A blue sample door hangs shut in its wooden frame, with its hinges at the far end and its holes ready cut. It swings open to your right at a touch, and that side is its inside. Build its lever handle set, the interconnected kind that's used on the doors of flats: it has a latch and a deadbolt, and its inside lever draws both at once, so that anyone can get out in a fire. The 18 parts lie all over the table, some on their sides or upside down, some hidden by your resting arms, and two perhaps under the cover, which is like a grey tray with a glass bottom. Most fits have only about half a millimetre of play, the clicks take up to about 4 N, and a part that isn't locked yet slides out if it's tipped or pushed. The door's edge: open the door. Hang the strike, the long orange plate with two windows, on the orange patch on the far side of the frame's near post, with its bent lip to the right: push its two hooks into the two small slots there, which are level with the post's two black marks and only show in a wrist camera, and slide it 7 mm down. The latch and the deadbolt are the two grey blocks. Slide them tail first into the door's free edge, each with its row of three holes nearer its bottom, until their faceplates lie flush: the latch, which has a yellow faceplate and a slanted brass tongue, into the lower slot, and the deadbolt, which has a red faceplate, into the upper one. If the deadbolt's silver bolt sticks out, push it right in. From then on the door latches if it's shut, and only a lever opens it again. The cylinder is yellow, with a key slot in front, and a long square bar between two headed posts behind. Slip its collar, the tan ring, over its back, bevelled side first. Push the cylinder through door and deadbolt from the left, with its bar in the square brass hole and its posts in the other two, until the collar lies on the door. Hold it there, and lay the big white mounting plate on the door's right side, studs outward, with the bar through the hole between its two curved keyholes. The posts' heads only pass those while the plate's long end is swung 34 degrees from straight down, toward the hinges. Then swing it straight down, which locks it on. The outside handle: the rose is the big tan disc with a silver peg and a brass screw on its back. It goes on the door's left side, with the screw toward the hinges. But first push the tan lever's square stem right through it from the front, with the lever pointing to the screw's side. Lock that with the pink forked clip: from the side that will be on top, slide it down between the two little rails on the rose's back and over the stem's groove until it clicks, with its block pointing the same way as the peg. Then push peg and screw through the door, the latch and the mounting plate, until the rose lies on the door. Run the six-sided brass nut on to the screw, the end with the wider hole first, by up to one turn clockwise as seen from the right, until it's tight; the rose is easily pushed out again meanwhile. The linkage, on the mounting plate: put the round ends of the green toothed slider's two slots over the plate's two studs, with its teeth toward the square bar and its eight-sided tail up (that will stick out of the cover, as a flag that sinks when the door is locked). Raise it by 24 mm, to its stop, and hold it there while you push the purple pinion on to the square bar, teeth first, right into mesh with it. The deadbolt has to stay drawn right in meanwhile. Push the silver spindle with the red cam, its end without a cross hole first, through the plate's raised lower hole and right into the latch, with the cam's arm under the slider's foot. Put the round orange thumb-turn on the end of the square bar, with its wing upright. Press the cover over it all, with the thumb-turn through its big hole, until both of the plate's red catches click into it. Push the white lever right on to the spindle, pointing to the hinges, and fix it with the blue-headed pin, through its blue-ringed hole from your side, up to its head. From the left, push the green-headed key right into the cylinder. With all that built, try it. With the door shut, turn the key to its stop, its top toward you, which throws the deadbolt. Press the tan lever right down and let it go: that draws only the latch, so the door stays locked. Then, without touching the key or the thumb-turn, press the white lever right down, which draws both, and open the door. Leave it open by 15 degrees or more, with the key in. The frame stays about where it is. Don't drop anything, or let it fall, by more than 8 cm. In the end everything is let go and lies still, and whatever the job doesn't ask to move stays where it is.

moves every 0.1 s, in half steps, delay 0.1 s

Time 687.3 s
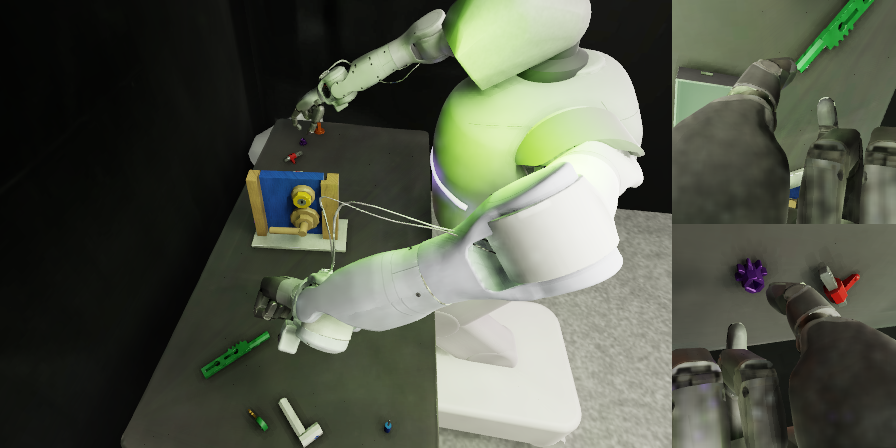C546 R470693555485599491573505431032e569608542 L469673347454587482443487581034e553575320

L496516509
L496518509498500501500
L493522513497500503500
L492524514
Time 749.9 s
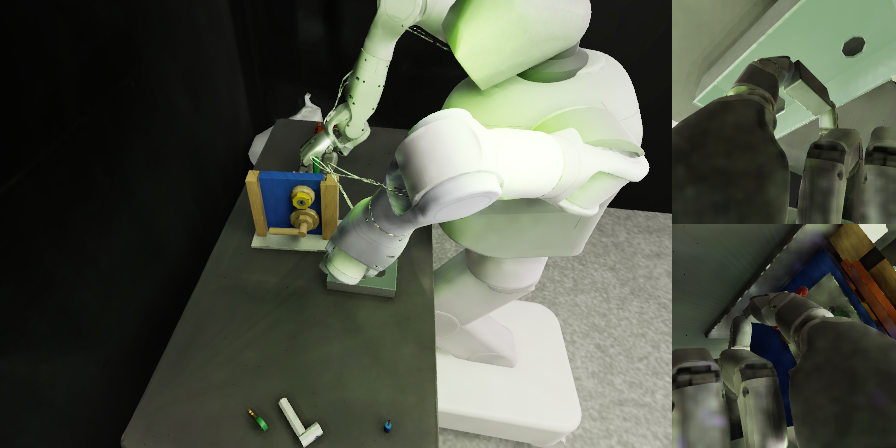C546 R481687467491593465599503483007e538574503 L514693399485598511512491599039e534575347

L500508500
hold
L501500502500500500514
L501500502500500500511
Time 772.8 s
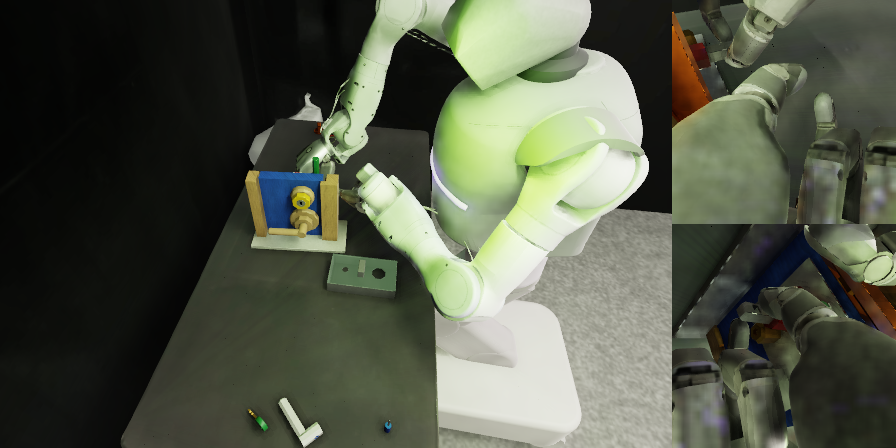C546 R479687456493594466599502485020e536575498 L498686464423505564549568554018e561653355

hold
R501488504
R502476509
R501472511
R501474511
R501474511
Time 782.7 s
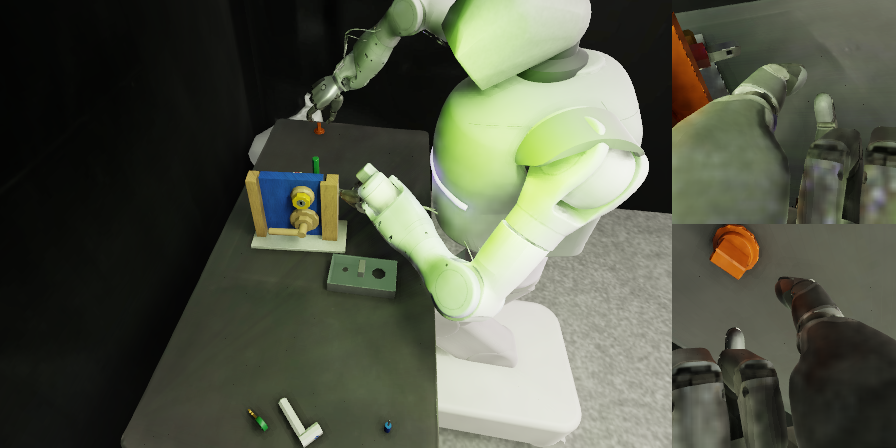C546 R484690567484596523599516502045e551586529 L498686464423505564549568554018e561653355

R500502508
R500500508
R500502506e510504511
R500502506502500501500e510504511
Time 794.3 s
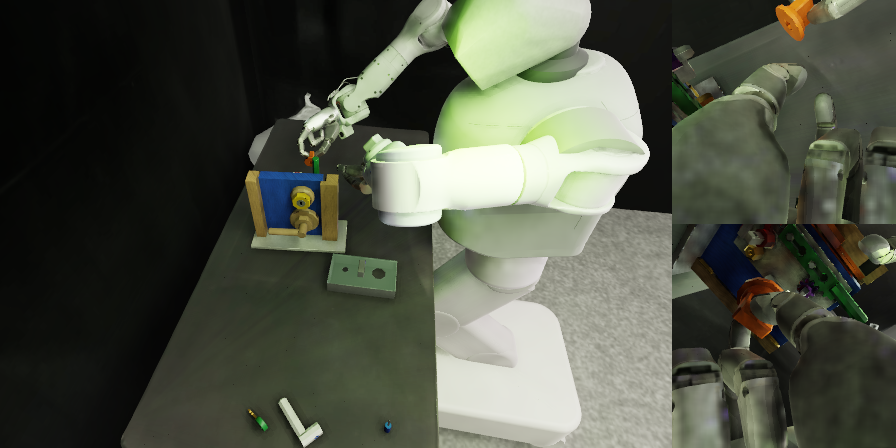C546 R481670482487561422599500484010e568599543 L502669465430511570549579537019e526595363

R499496479492500500493
R499496479492502500493 Le500486508
R498494475490502499493e502522499 Le499484510
R499494471487500501493e502524499
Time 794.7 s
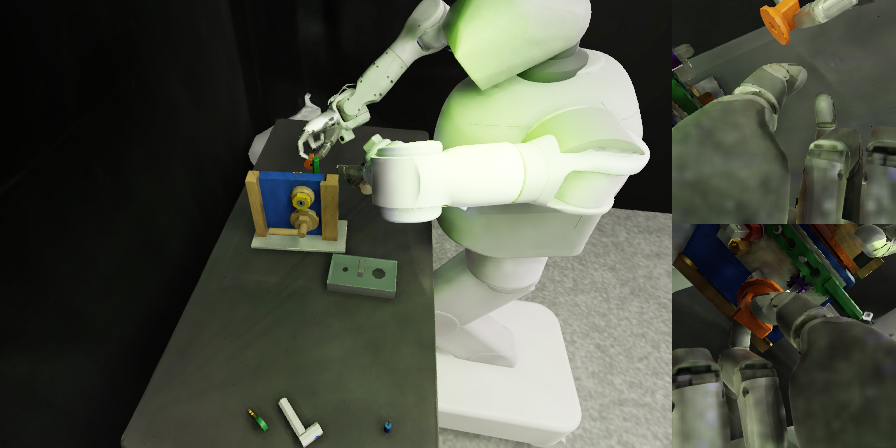C546 R481668477487555418599499483010e567600542 L502669465430511570549579537019e526594364

R502498476490502499493
R500496477490502499493
R499496479492502500493
R498498483494500500493
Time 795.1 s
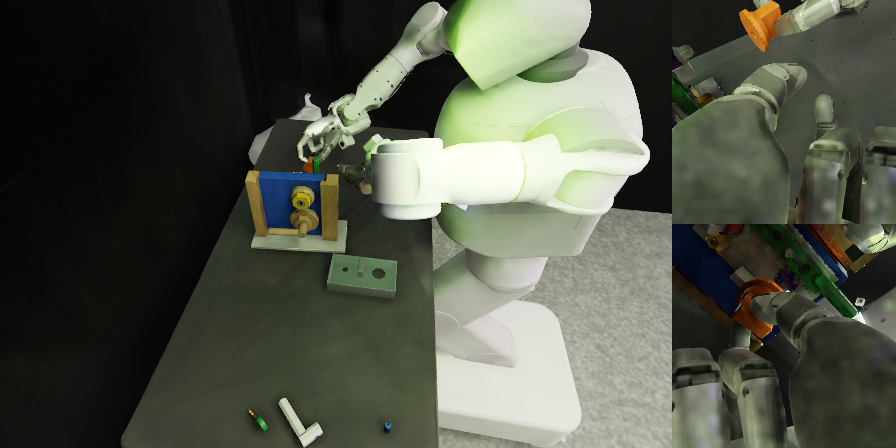C546 R481668472486549414598497483010e567604542 L502669465430511570549579537019e526593364

R498498483494500500493e504520499
R500496484494500500493e508522500
R501500488494502498493
R499498487
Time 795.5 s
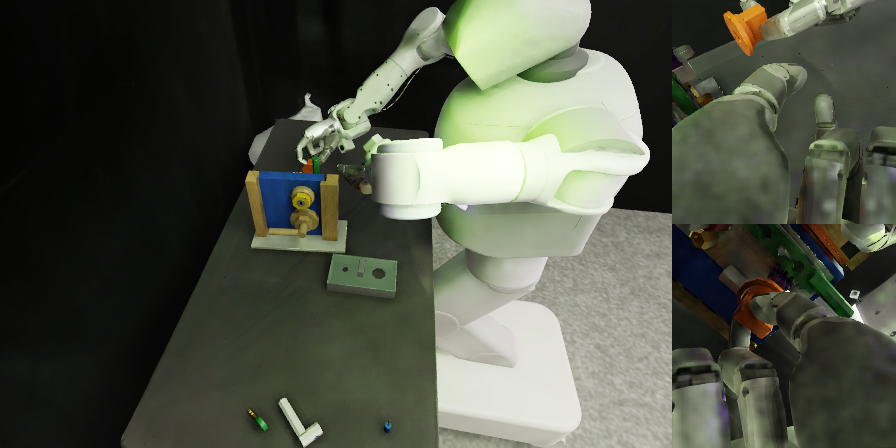C546 R481667469486545412598497483010e567607541 L502669465430511570549579537019e526593364

R499498487496500499493
R501498490
R501498490496500501493 Le500490506
R498498491e506518500 Le500490506
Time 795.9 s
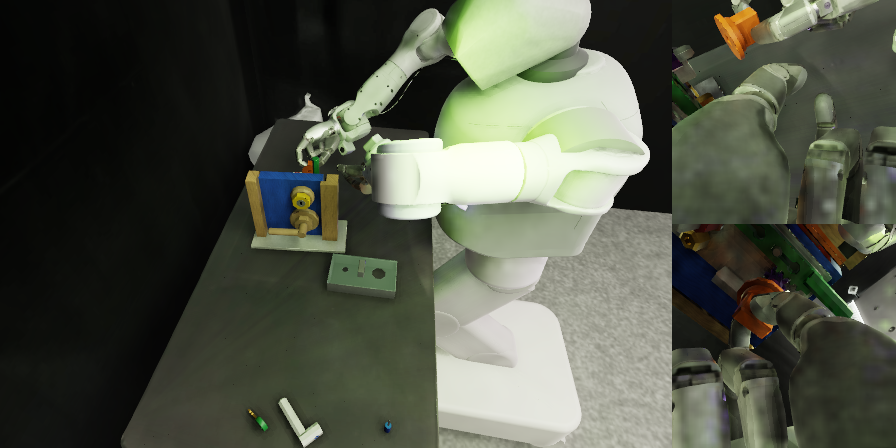C546 R481667467486543411598496483010e566607541 L502669465430511570549579537019e526593364

R500500494496500499493e508518500
R501502498
R499500496
R500500494
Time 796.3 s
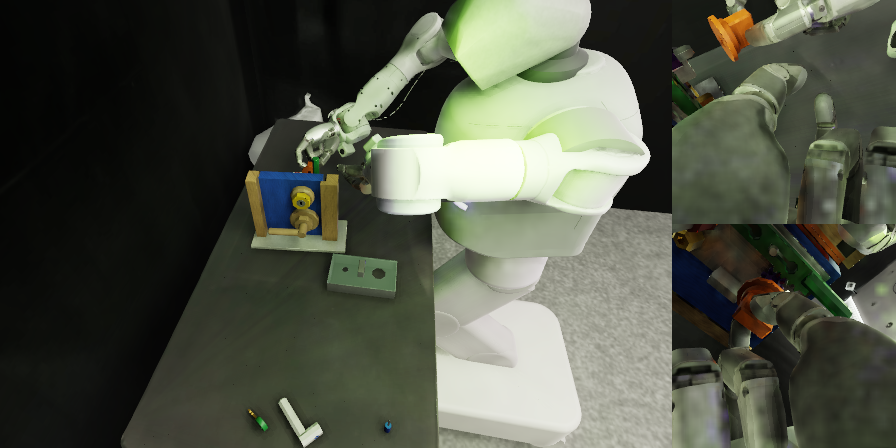C546 R481666465486541410598495483010e567610540 L502669465430511570549579537019e526592365

R500500492
R500498492
R500500494e506514500
R498500493e508516500
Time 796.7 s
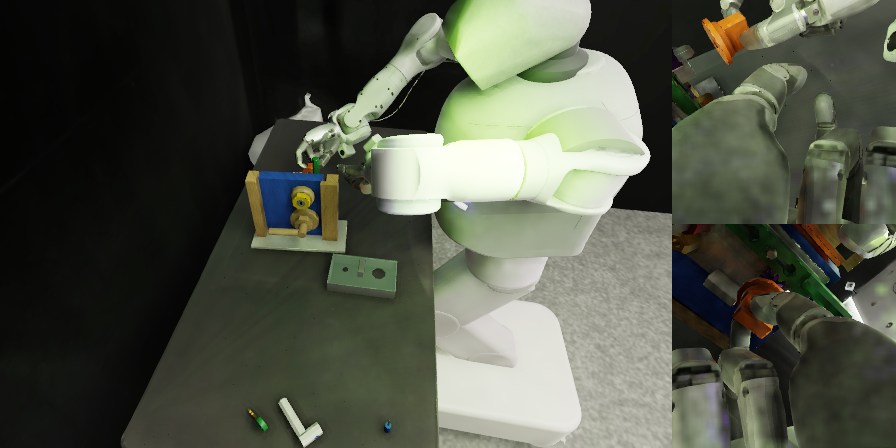C546 R481666464486540410598495483010e567610540 L502669465430511570549579537019e526592365

R500502494
R500500494
R500500492
R499500496
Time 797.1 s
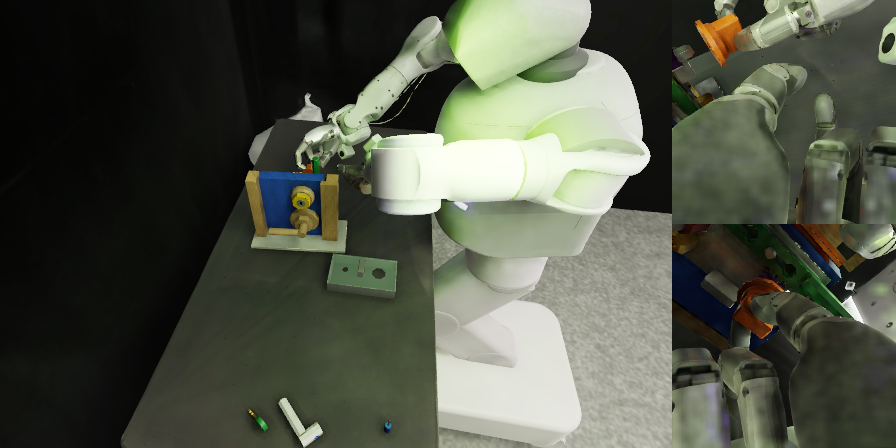C546 R481666462486540410598495483010e567612540 L502669465430511570549579537019e526592365

hold
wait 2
R499500498500502500493
R497500495500504500493
R497500495
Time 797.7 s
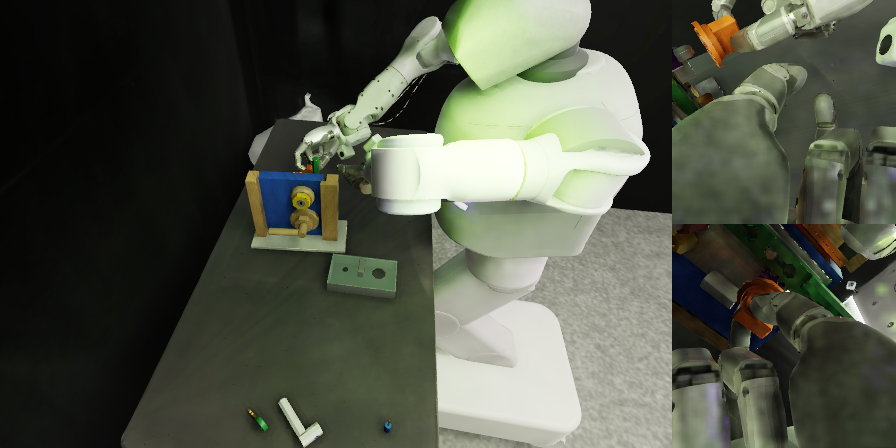C546 R480666462485540410598495482010e567612540 L502669465430511570549579537019e526592365

R495498495501504498493
R495498495501506498493
R497498495
hold
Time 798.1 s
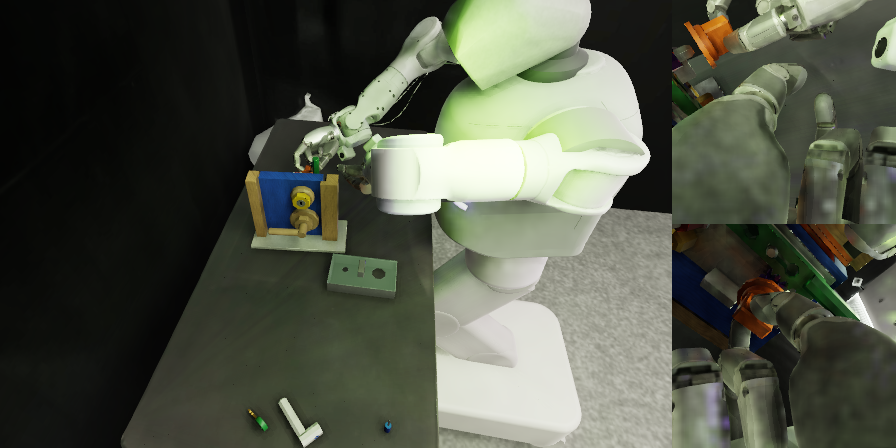C546 R480666460483541410598494479010e567612540 L502669465430511570549579537019e526592365

hold
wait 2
R498500499498502499493
R497500497
R499500496499502498493
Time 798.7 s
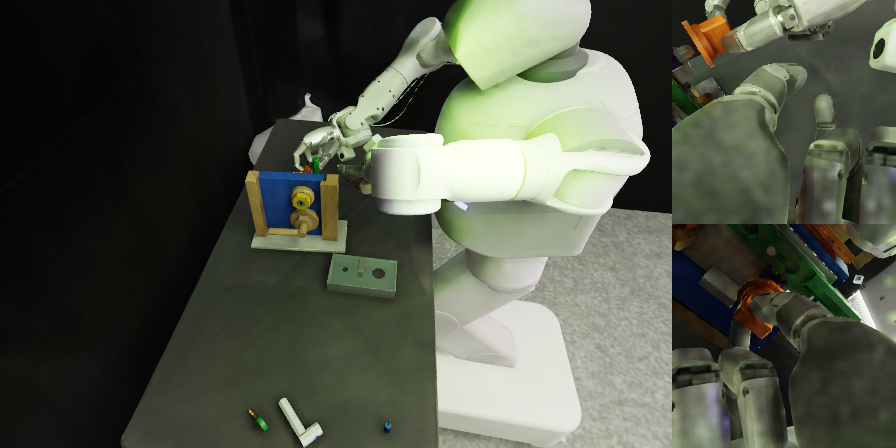C546 R479666460482540410597494478010e567613540 L502669465430511570549579537019e526592365

R499500496
R500500494
R500500494
R500500494
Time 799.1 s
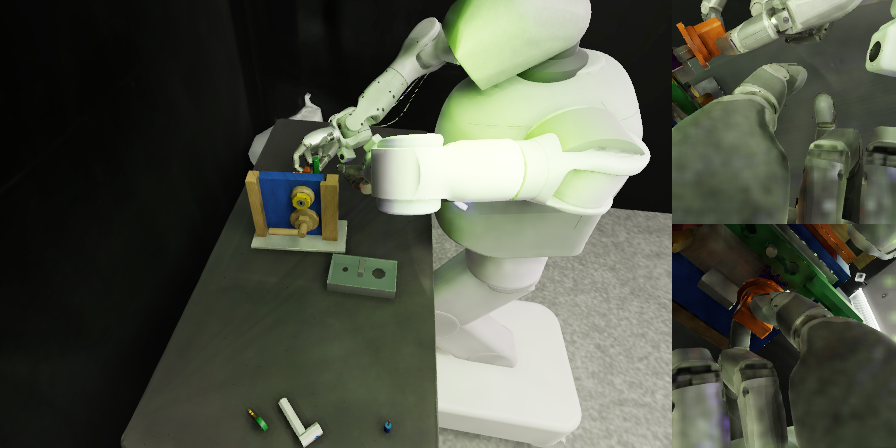C546 R479666459482540410597493477010e566613539 L502669465430511570549579537019e526592365

R500500494
R500500494
R500500494
R499500496e504510499
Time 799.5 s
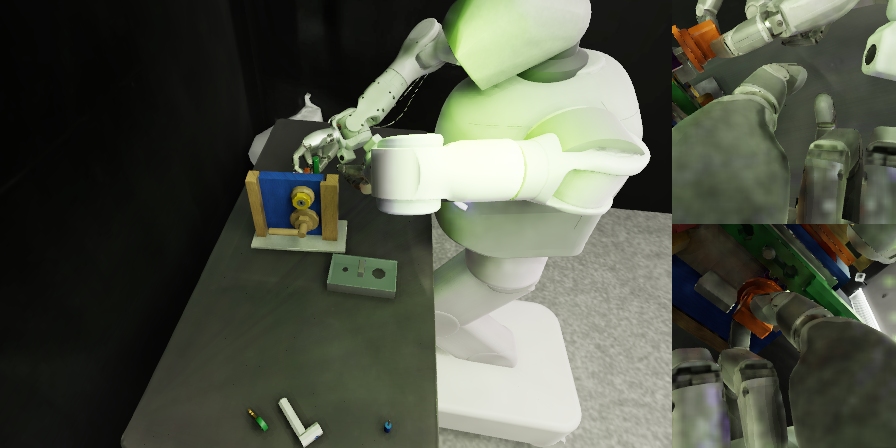C546 R479666458482540410597493477010e566613539 L502669465430511570549579537019e526592365

Re506510500
hold
hold
hold
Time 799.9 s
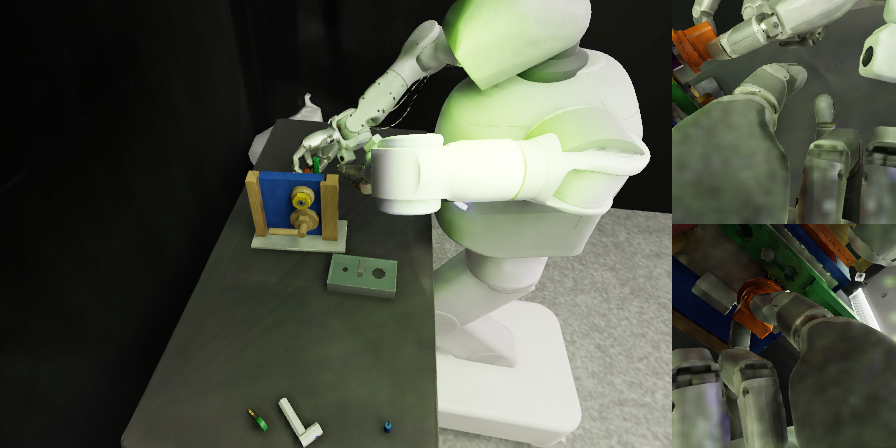C546 R479666457482540410597493477010e566614539 L502669465430511570549579537019e526592365

R500500500
R499500496
R500500494
R500500492
R499500496
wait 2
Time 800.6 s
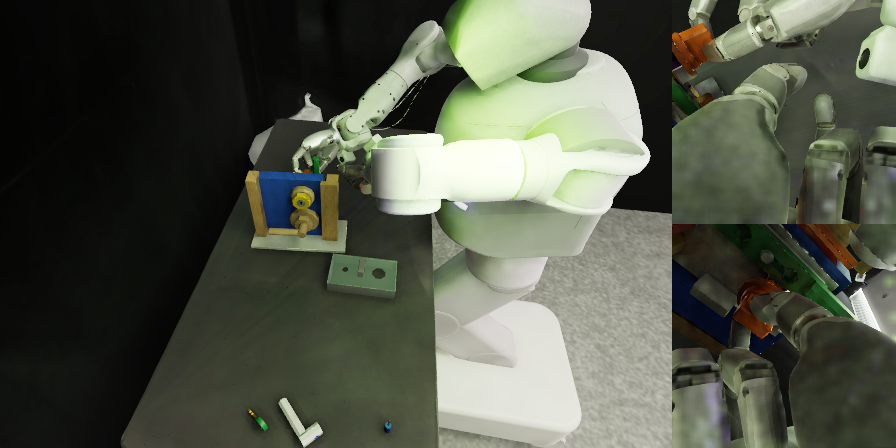C546 R479666456482540410597493477010e566615538 L502669465430511570549579537019e526592365

hold
R500500500500498500519
R500500500500498500519
R500500500500500500514
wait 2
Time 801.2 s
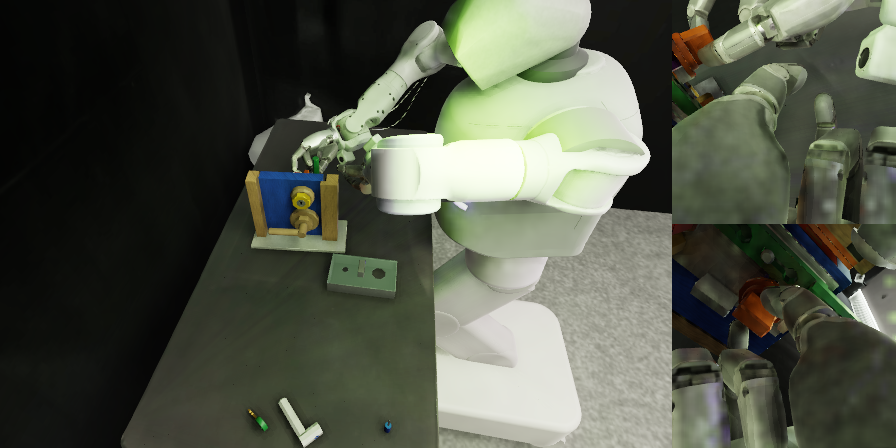C546 R479666456482540410597493478023e566615538 L502669465430511570549579537019e526592365

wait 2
R500498506
R503494513
R504492516
R502496509
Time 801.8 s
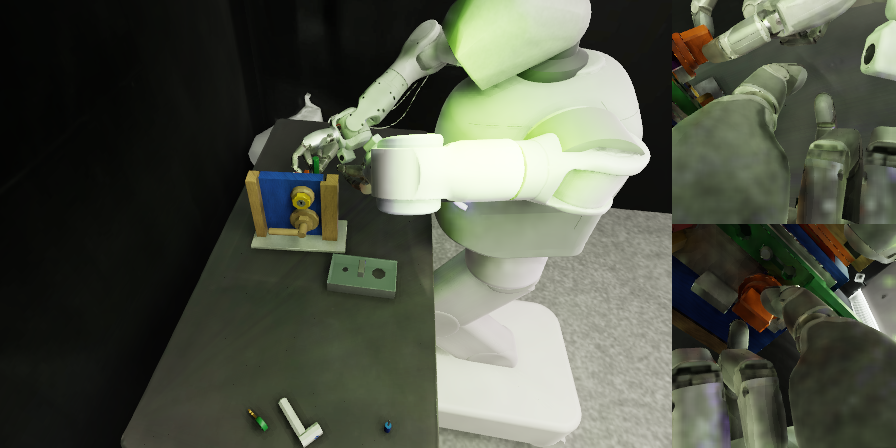C546 R479666458482540410597493478023e567614539 L502669465430511570549579537019e526592365

R502496509
R501496511
R501494511
R502494509
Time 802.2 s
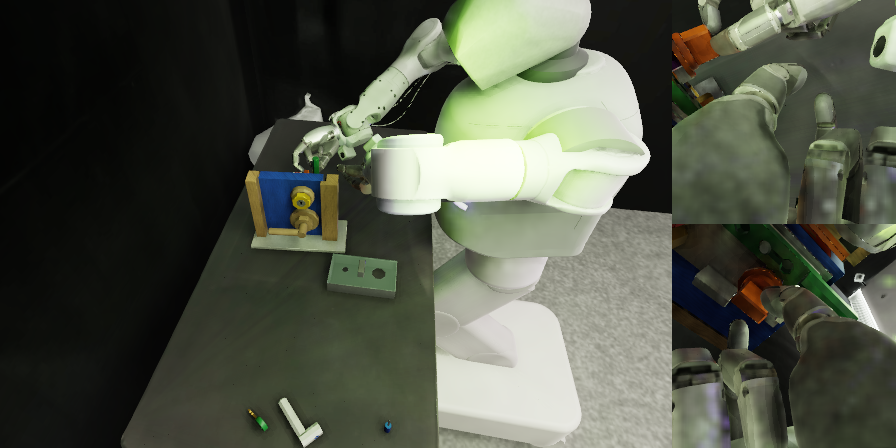C546 R480665459482540410597493478023e568613540 L502669465430511570549579537019e526592365

R502496509
R502496509
R502496509
R502496507
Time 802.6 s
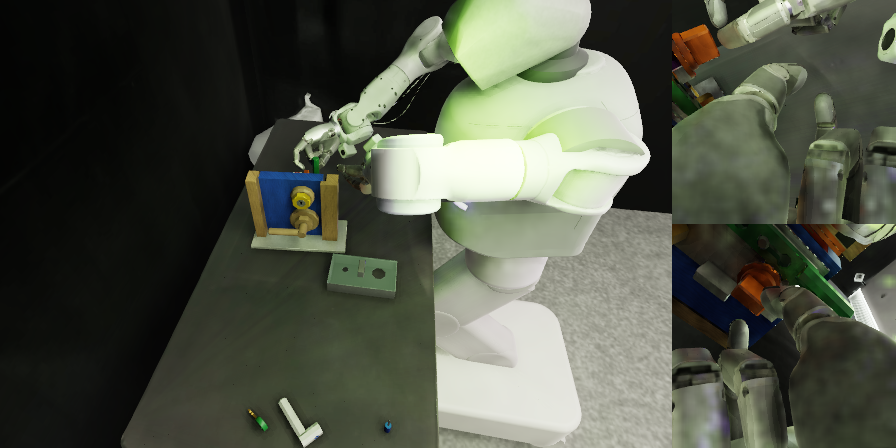C546 R480664461482540410597493478023e569613541 L502669465430511570549579537019e526592365

R501498504
R501498504e510508503
R502496507e512508503
R504500509
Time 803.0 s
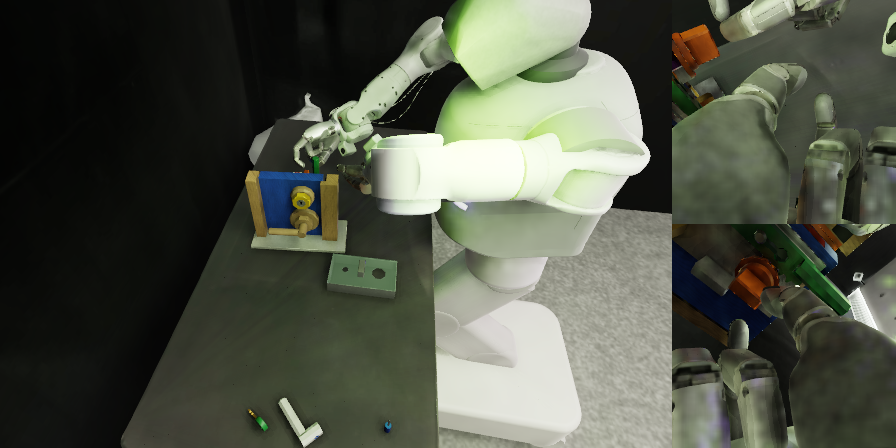C546 R480663462482540410597493478023e570613541 L502669465430511570549579537019e526592365

R502498507
R502498507
R502498507
R500496506
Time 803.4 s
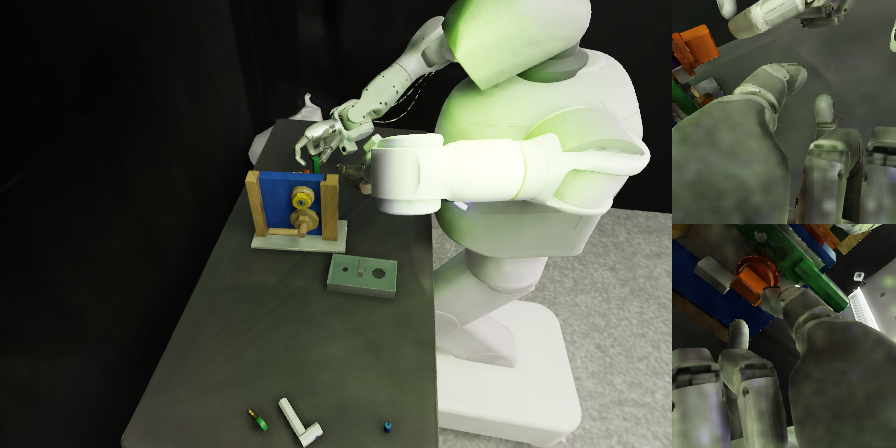C546 R481663464482540410597493477023e571613542 L502669465430511570549579537019e526592365

R501498504
hold
hold
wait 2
L511494499500502500540
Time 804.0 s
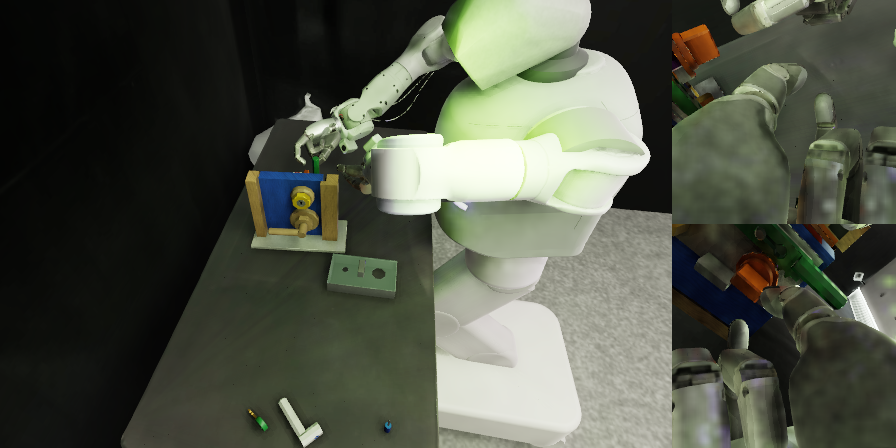C546 R481662465482540410597493478023e572612542 L502669465430511570549579537019e526592365

L522488495499502502540
L522486494499500502521
L518488496
L508484494499506504500
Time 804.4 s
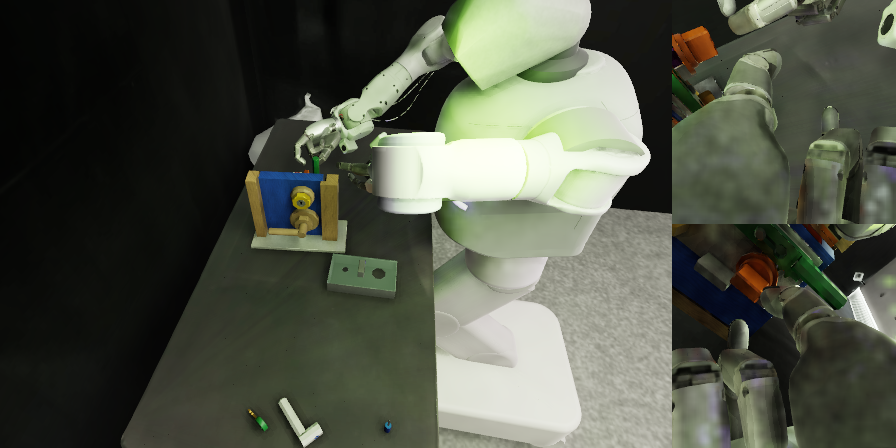C546 R481662465482540410597493478023e572612542 L506667465430511571549579536057e526590364

L503476490497512510500
L499474487497512512500
L499478489497510510500
L499478489497512510500e507464496
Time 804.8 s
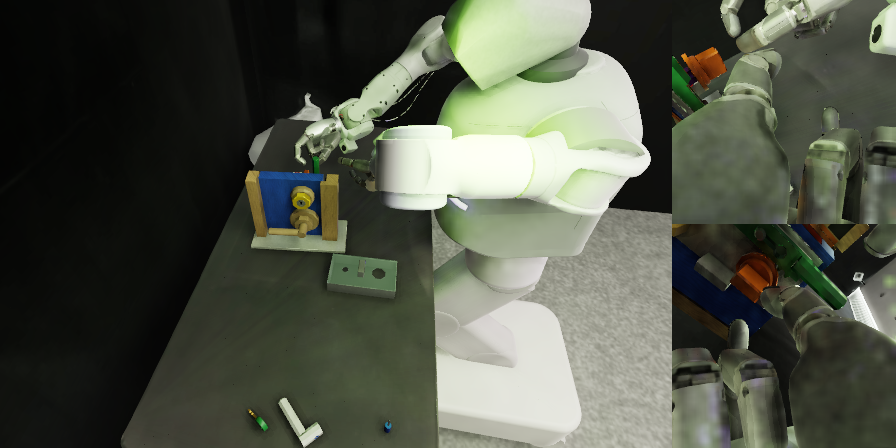C546 R481662465482540410597493478023e572612542 L507662463435508576546583532057e527585362

L499474489497512510500e507460496
L499472489497512510500
L499474489497514512500
L498482493498510508500
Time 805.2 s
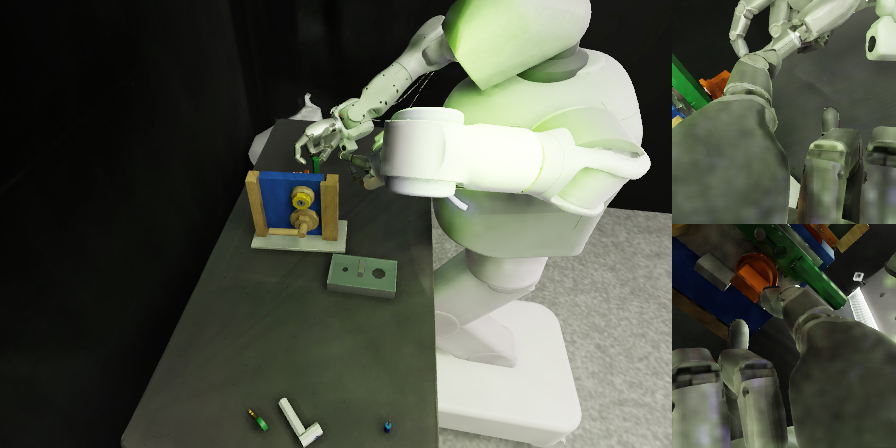C546 R481662465482540410597493478023e572612542 L507657460442505581543587526057e529579360

L498482491498508508500
L499478489497510510500
L497474489497512510500
L499474489497514512500
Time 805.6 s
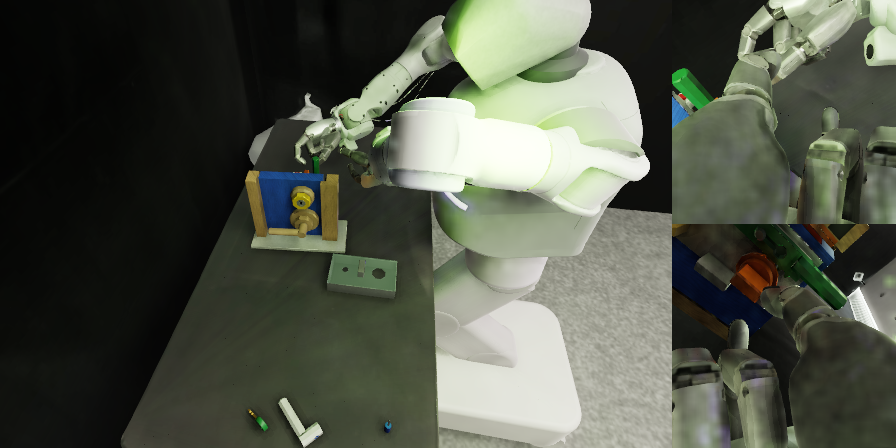C546 R481662465482540410597493478024e572612542 L506653459448502586539590521057e531574357

L498484491498508508500
L498484491498508508500
L499476489497512510500
L499474489497514510500
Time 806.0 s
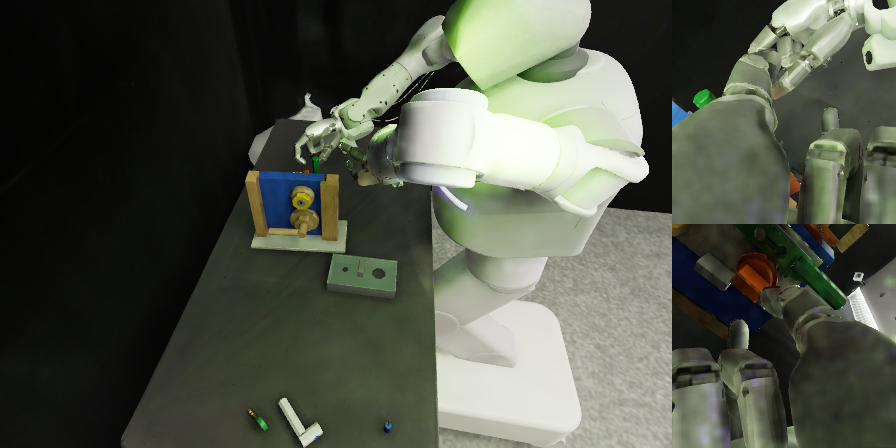C546 R481662465482540410597493478024e572612542 L506648457455500589534593517057e533570355

L499474489495514511500
L498482491496508507500
L498482491498508508500
L499478489497512510500
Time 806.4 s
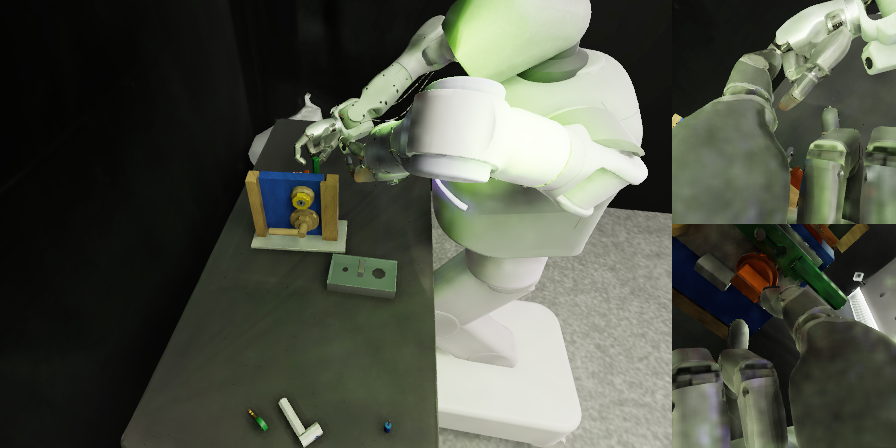C546 R481662465482540410597493478024e572612542 L506643455463500593529595512057e536566352

L497474489497512510500
L497474489497512512500
L498482491498508508500
L500482492498508508500
